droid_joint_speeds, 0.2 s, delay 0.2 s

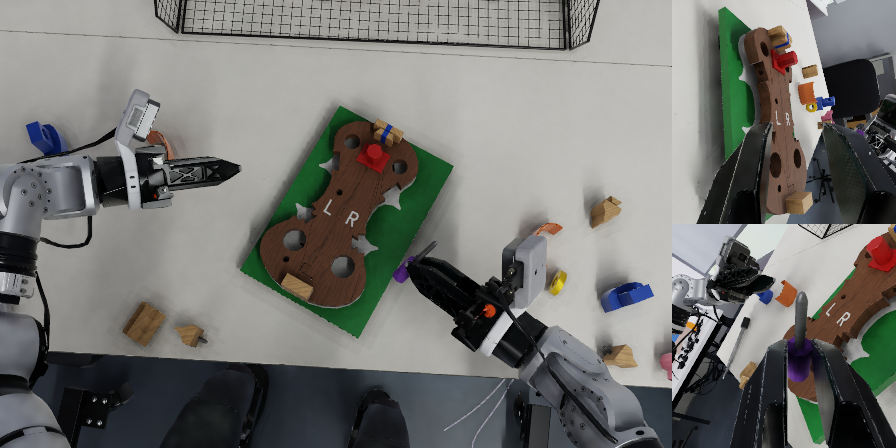R joints -42 -80 61 -12 112 6 35, 278 -88 130, 44 88 -18, 54 -42 -73, 13. L joints -46 53 -13 35 -80 68 -42, 341 126 112, 40 -88 -28, -24 -39 89, 28. Camera 144 -33 823, 22 5 -97, 21 -98 0

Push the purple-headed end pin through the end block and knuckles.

[-0.41, 0.65, 0.00, 0.80, -0.11, 0.62, 0.55, 1.00, 0.77, -0.29, 0.44, -1.02, -0.42, -0.42, 0.36, 0.66]
